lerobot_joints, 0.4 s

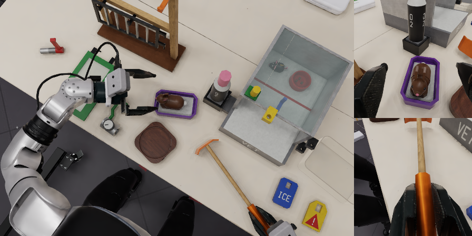R joints 7 -63 1 11 41 -15 71, 211 -213 44, 36 83 -42, 92 -40 0, 17. L joints -14 49 0 -5 -38 19 -48, 322 142 104, 58 -77 -26, -80 -60 0, 77. Camera 145 -36 849, 20 12 -97, 52 -85 0
{"right_j1.pos": 7.1, "right_j2.pos": -62.5, "right_j3.pos": 0.7, "right_j4.pos": 10.5, "right_j5.pos": 40.8, "right_j6.pos": -14.9, "right_j7.pos": 70.9, "right_grip.pos": 21, "left_j1.pos": -14.3, "left_j2.pos": 49.2, "left_j3.pos": 0.2, "left_j4.pos": -5.2, "left_j5.pos": -37.9, "left_j6.pos": 19.5, "left_j7.pos": -48.0, "left_grip.pos": 94}

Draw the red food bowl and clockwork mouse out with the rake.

{"right_j1.pos": 9.3, "right_j2.pos": -65.6, "right_j3.pos": -2.1, "right_j4.pos": 5.9, "right_j5.pos": 44.1, "right_j6.pos": -11.9, "right_j7.pos": 70.1, "right_grip.pos": 0, "left_j1.pos": -14.3, "left_j2.pos": 49.2, "left_j3.pos": 0.2, "left_j4.pos": -5.2, "left_j5.pos": -37.9, "left_j6.pos": 19.5, "left_j7.pos": -48.0, "left_grip.pos": 93}
